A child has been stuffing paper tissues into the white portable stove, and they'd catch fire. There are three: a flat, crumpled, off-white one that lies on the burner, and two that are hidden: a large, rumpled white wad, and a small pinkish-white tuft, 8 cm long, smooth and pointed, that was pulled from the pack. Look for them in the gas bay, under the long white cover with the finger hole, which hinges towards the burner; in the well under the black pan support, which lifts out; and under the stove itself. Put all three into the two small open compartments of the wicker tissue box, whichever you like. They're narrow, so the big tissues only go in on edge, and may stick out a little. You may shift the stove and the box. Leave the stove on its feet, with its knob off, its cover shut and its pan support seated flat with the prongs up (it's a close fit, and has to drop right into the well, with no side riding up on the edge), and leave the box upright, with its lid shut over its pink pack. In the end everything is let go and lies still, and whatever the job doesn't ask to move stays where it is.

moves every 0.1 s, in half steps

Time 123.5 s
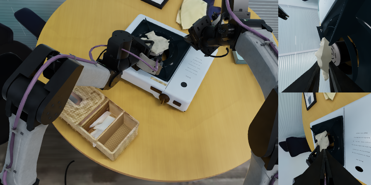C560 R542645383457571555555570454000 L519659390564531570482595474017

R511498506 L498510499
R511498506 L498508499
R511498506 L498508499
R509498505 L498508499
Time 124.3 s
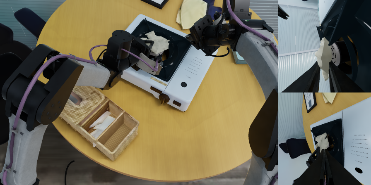C560 R544644383459571557555570453000 L519659390564531570482595474017

L498508499
L498508499
L496502498
L496496495
L496494495
L493490492
L493486492
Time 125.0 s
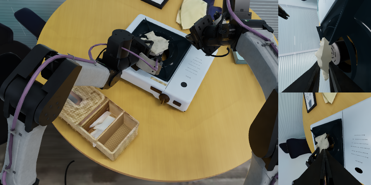C560 R544644383459571557555570453000 L518658389563533570481594473017

L493484492
L494482490
L494478490
L496478491
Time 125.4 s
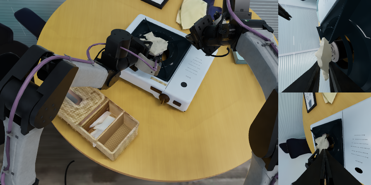C560 R544644383459571557555570453000 L517657387563534570480594472017

L497474494
L497470494505502496500
L498468495505502496500
L497464496505502496500
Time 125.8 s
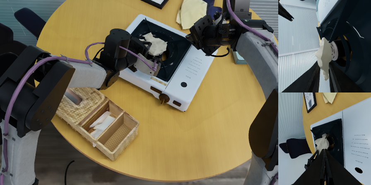C560 R544644383459571557555570453000 L516657386563536569479593471017

L498460499505502494500
L500458500507502495500
L500458500508502493500
L501452503508502493500
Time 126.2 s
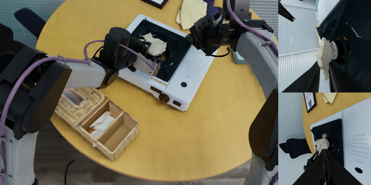C560 R544644383459571557555570453000 L516656385562538569478592469017

L501450503509502491500
L501446503509502491500
L502442505512502490500
L502440505512502490500
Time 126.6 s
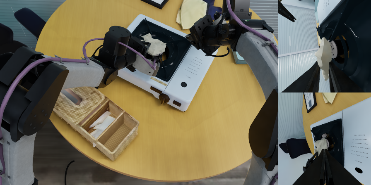C560 R544644383459571557555570453000 L515655384562540568477592467017

L503436506513502489500
L503430508515502490500
L504428509515502488500
L503424511516502486500
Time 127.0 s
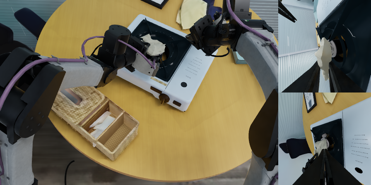C560 R544644383459571557555570453000 L514654383561542567476590465017

L505418512518502487500
L506416514519502485500
L508418515519502485500
L509418518522502484500
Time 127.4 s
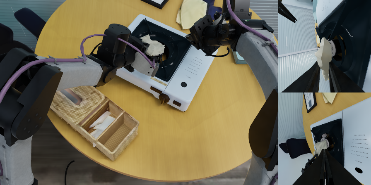C560 R544644383459571557555570453000 L514654382561544566475590464017

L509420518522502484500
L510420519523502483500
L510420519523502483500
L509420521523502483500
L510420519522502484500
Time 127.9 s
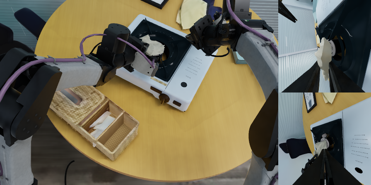C560 R544644383459571557555570453000 L513654382561544566475589463017

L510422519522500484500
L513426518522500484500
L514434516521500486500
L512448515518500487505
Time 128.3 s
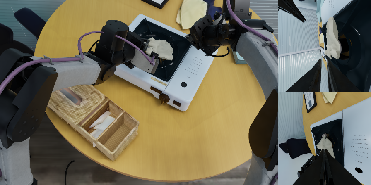C560 R544644383459571557555570453000 L514649383562539568477592467012

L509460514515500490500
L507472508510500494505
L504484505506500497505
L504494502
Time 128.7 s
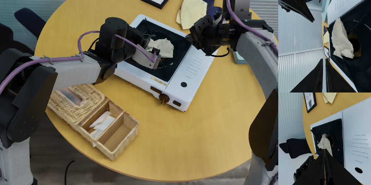C560 R544644383459571557555570453000 L515644385564533569481594473005

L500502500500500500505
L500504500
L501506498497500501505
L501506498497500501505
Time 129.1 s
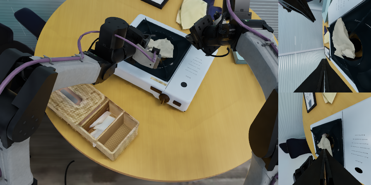C560 R544644383459571557555570453000 L515644385564533570481594473000

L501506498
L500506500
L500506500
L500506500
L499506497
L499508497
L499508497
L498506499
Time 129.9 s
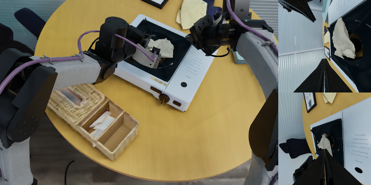C560 R544644383459571557555570453000 L515644385564533570481594473000

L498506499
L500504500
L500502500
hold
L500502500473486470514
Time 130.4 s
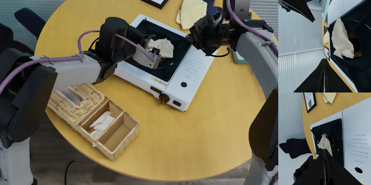C560 R544644383459571557555570453000 L515644385564534569482594471002

L500500500445472437509
L500502500422462412511
L500502500411456399500
L500502500403452393512
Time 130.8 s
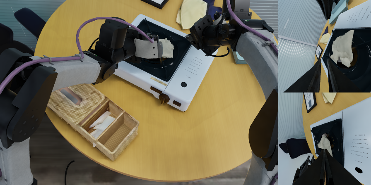C560 R544644383459571557555570453000 L514645385564533569523578441016

L500502500400452389508
L500502500398450388512
L500502500398450388508
L500502500398450388505
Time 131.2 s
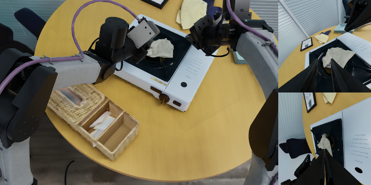C560 R544644383459571557555570453000 L515645385564533569567519428030

L500500500398450388500
L500500500398450388500
L500500500398450388500
L500500500398450388500
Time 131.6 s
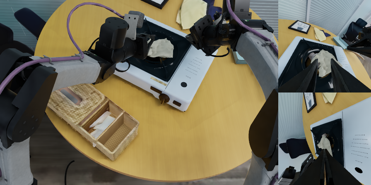C560 R544644383459571557555570453000 L515646384564533569574449455030

L500500500398448388500
L504504493423452410500
L507510483449454433500
L508516477468454454500
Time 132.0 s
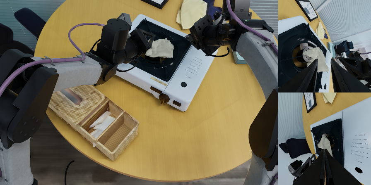C560 R544644383459571557555570453000 L517647382562533571549413497030

L508518472478454464500
L501510476485452468500
L493502483489448469500
L488502485490448472500
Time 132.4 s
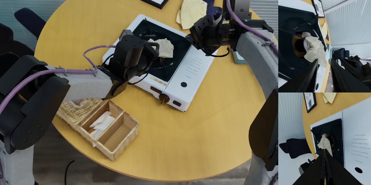C560 R544644383459571557555570453000 L521651376553534578535408516030

L488504485490448472500
L487508482491448475500
L485512481489448474500
L484522483489450478500
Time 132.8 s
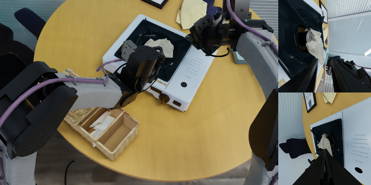C560 R544644383459571557555570453000 L524650372541532585517405528030

L481528488489456483500
L479536493490460488500
L479536498491470495500
L482538504495478502500
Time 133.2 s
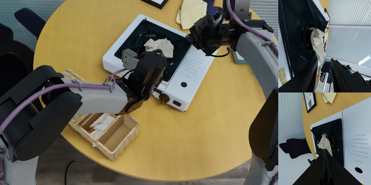C560 R544644383459571557555570453000 L524651370532532589503406533030

L485542508495486504500
L488546510496488507500
L491548509498492508500
L491540509500492509500
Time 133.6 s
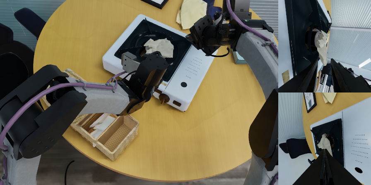C560 R544644383459571557555570453000 L523655370529534589502407535030

L492530507501494507500
L492520507502494505500
L492516507502494505500
L493516505502494505500
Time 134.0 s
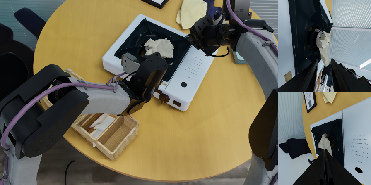C560 R544644383459571557555570453000 L523656371529535589502407536030

L493518505502494505500
L493516505502494505500
L494512503502496505500
L496502503
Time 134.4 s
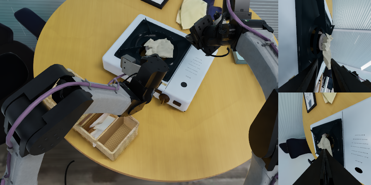C560 R544644383459571557555570453000 L522658371526535590503407536030

hold
hold
hold
hold
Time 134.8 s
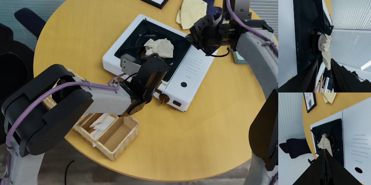C560 R544644383459571557555570453000 L522658371525535590503406535030

hold
L503502504
L504504509501502498500
L503506511
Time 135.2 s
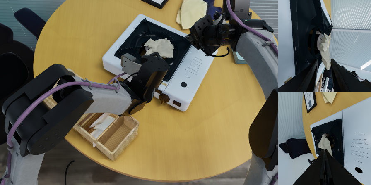C560 R544644383459571557555570453000 L523657372526534591503406534030

L504512514502504501500
L504512514
L506508514
L502506517501504498500
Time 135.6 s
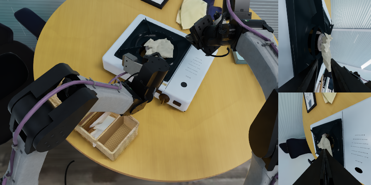C560 R544644383459571557555570453000 L524659373526533591505406533030

L504506518
L503508515
L503510515
L504510514
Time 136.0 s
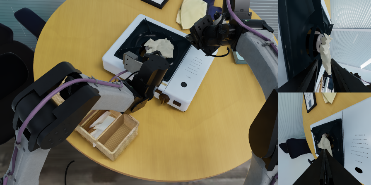C560 R544644383459571557555570453000 L524659376526532591504406532030

L503510515501504498500
L503510515
L501510512
L501506507
